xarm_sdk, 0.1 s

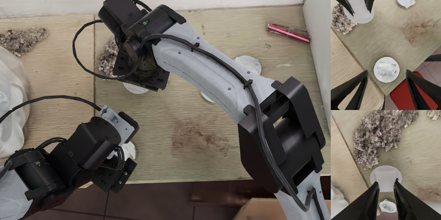R 368 31 61, 14 15 -98, -23 -96 -18, 34. L 217 75 52, 44 -33 -84, -61 -80 -1, 81. Camera -1 -12 839, 36 -1 -93, 0 -100 1
right.set_servo_cartesian([367.7, 31.0, 60.8, -169.3, -5.9, -14.5])
right.set_gripper_position(292)
left.set_servo_cartesian([216.7, 74.6, 52.1, -179.6, -33.3, -37.5])
left.set_gripper_position(701)

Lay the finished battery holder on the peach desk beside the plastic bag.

right.set_servo_cartesian([375.9, 11.3, 81.9, -160.8, -16.2, -10.1])
right.set_gripper_position(204)
left.set_servo_cartesian([216.6, 74.7, 52.0, -179.6, -33.3, -37.5])
left.set_gripper_position(710)
